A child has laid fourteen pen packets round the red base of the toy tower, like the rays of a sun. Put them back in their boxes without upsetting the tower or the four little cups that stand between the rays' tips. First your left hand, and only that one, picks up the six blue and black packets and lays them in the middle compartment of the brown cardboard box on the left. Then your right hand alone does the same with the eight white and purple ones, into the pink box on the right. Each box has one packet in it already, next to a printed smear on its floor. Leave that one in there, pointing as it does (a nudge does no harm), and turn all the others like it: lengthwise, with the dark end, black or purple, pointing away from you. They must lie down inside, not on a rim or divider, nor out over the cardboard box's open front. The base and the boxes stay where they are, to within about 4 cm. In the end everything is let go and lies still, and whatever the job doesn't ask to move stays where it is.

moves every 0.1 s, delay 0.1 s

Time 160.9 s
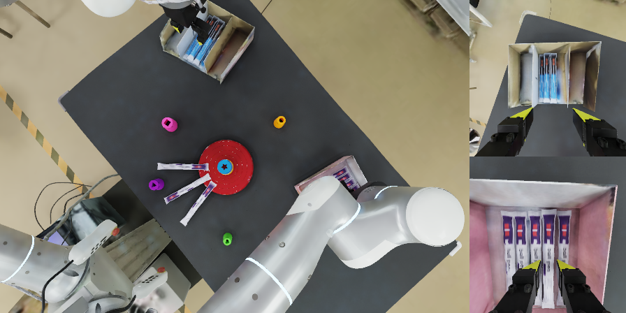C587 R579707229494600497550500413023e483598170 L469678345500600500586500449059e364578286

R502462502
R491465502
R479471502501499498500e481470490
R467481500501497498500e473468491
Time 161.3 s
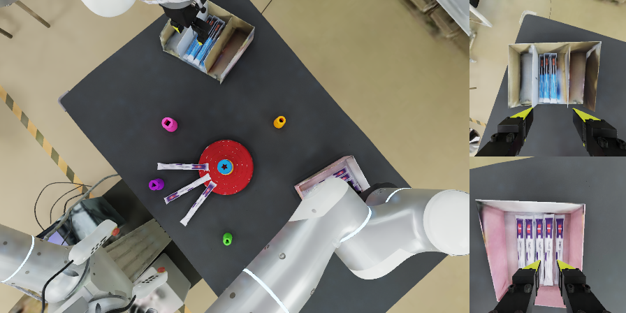C587 R577695229496600497550500414023e479591168 L469678345500600500586500449059e364578286

R459490500501496500500
R457496498500496500508
R459498497500496499508
R460499496501496498509
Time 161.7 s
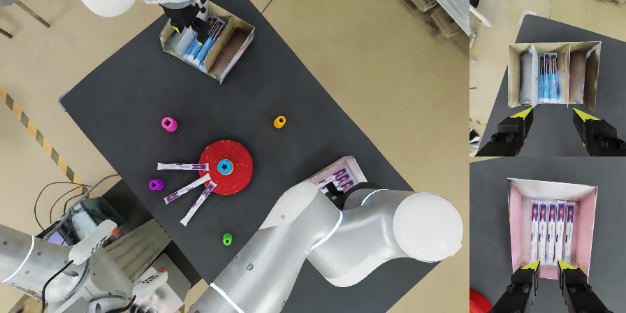C587 R563692230497600499555500417030e468582166 L469678345500600500586500449059e364578286

R460499496501496498505
R459501495500497499500
R460501496500497499500
R460502497501496498500e473483491
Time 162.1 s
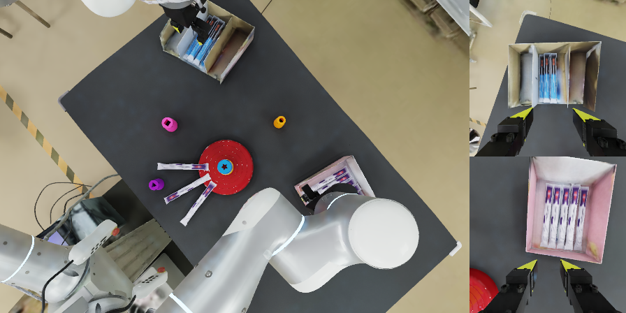C587 R549692229500600500559500419034e457575164 L469678345500600500586500449059e364578286

R459503497501495498500e473484490
R456504496500495500500
R458504496500496499500
R460503497501496499500
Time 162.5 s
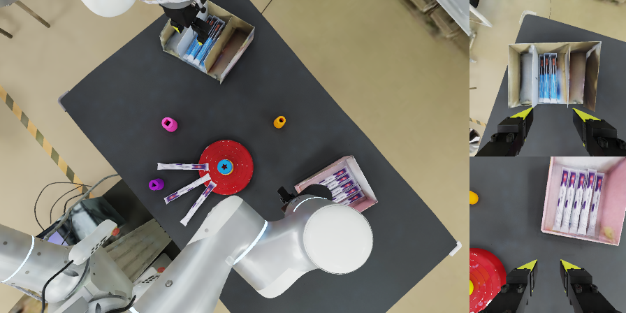C587 R535693228502600502563500423034e447570161 L469678345500600500586500449059e364578286

R459504497501496499500
R460505497501496498500
R460505496500495498500
R459505495500495499500e475492489
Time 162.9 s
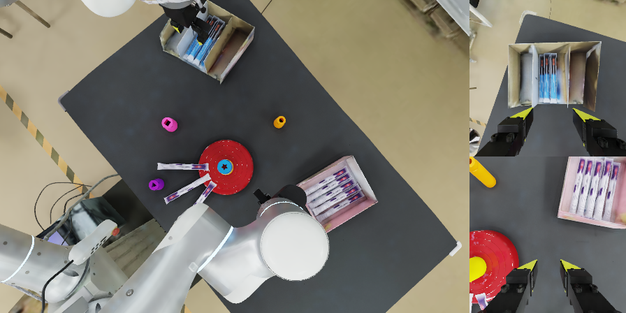C587 R521694228504600504568500426034e437567158 L469678345500600500586500449059e364578286

R460504497501496499500e477492488
R459504496501496499500
R460504496501496498500
R460504497501496498500
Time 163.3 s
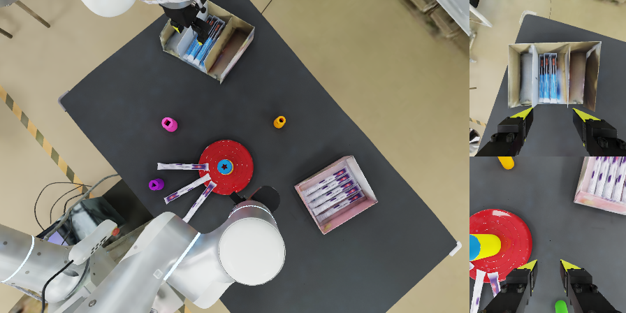C587 R507695227506600507572501430034e427565154 L469678345500600500586500449059e364578286

R460505496500496499500
R460505496501495499500
R461504497501495498500
R461505495500496498500
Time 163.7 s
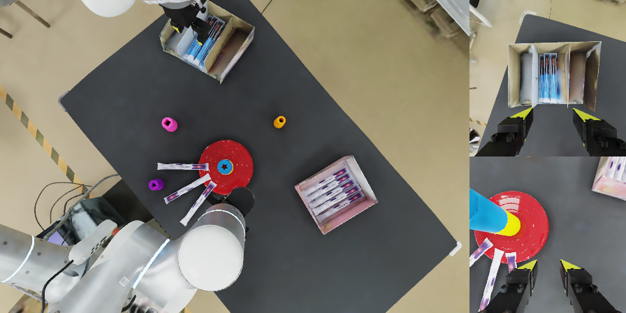C587 R492697227507599509575501434034e419563150 L469678345500600500586500449059e364578286

R462505496501496498500e480497487
R475503497501497499500e488497490
R500500500500500500500
R500500500500500500500
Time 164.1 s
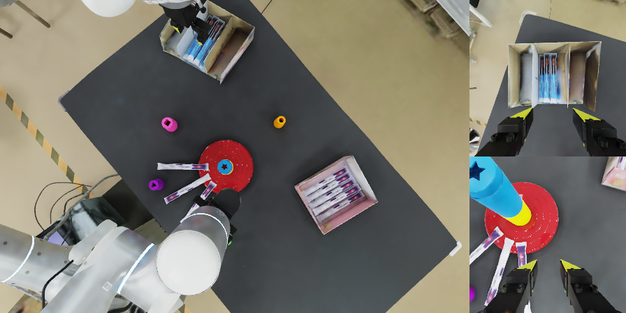C587 R489698227507599510576501435034e416563148 L469678345500600500586500449059e364578286

R502499501
hold
R502500499
R502500499
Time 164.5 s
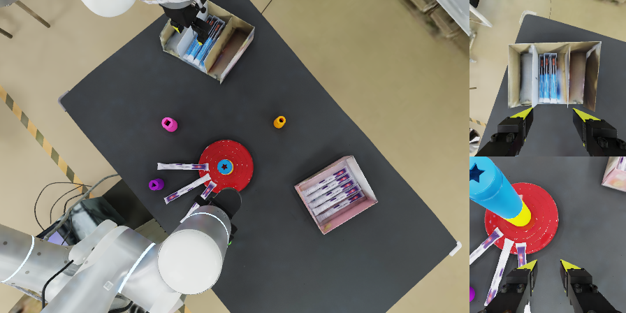C587 R489697227508599511576501435034e417563148 L469678345500600500586500449059e364578286

hold
R502500499e501500500
R502502496498501500500e506498499
R501505493497501500500e514495498
R499509490496501500500e522493496
R497511488495501500500e528491494
R494512487495500501500e534490492
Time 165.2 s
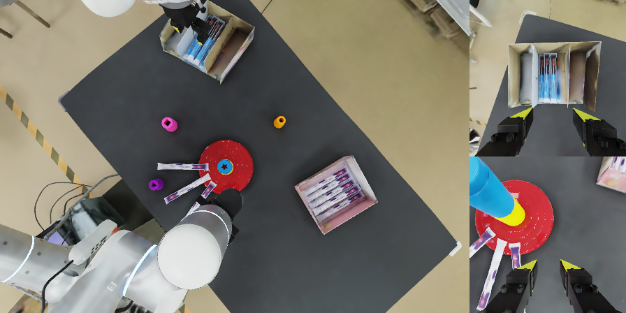C587 R490699224511599505575496434034e424561147 L469678345500600500586500449059e364578286

R491512489495500501500e539490489
R488511491496499501500e542490487
R485510494498498502500e544491485
R482508495499498502500e546492483
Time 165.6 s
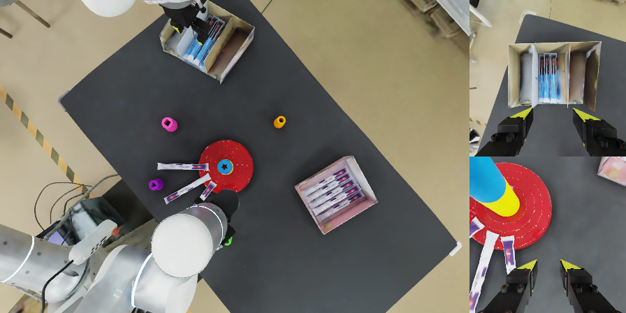C587 R488702222512599500575491435034e438558143 L469678345500600500586500449059e364578286

R479505498500498502500e546493481
R476502500502497502500e544495479
R475499502504496502500e542496478
R474497501505497503500e539498478
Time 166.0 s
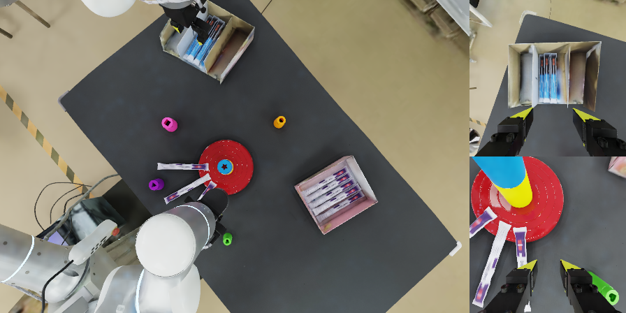C587 R480702224513599504577492437034e453556136 L469678345500600500586500449059e364578286

R475495501505497503500e535499479
R477494501505497502500e530500481
R480494501504498502500e524501484
R484495499503499502500e518501487
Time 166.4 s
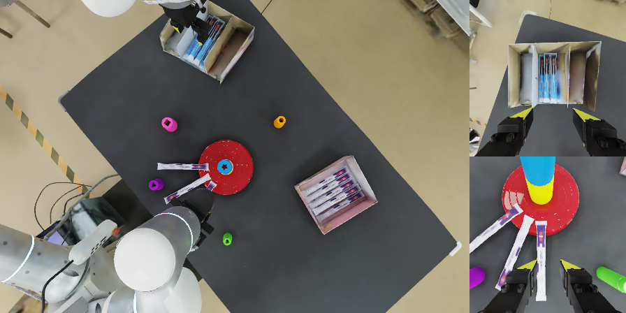C587 R472700225511599511580498440034e464555130 L469678345500600500586500449059e364578286

R490496500e511500492
R495498499e505500496
hold
hold
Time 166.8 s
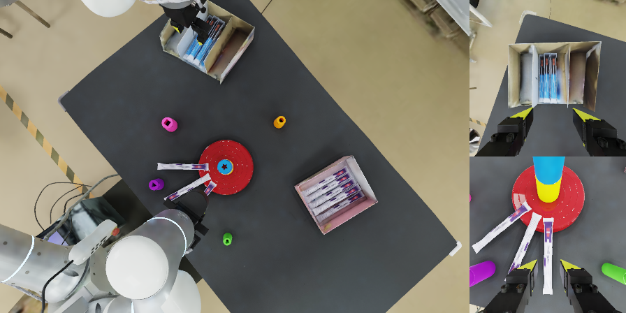C587 R470699225510599512580500440034e468556128 L469678345500600500586500449059e364578286

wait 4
R501510502
R502520504
R504529502
R505532501
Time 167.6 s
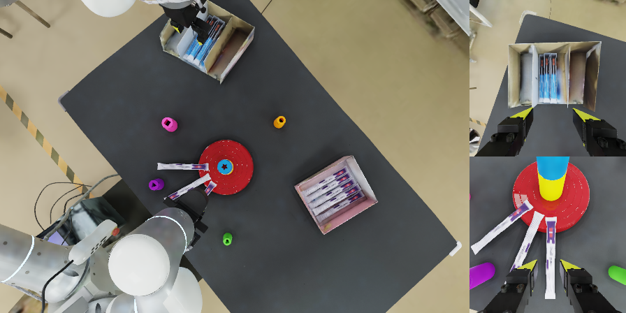C587 R469704227509599513580501440034e467557132 L469678345500600500586500449059e364578286

R505525501
R505519500
R503509501500500500492
R502505500500500500492
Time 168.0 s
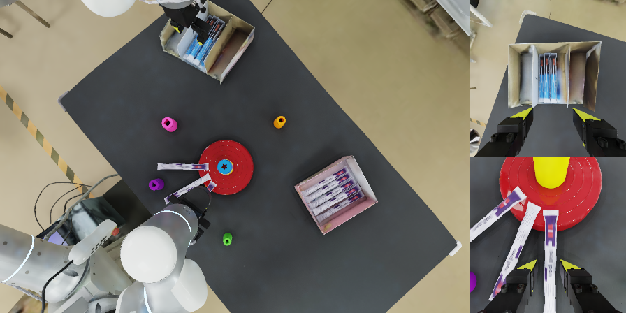C587 R470711227509599512580500440032e466560139 L469678345500600500586500449059e364578286

R502502500500500500468
R501501500500500500472
R501498500500500500484
R501496500500500500484
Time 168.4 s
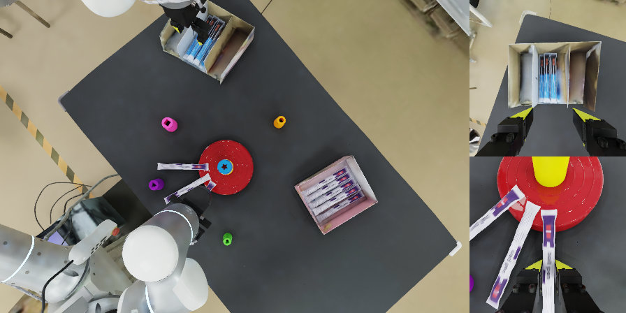C587 R470711227509599512580500440016e466560139 L469678345500600500586500449059e364578286

R501485500500500500484
R500475501
R505462505502501501490
R511454508
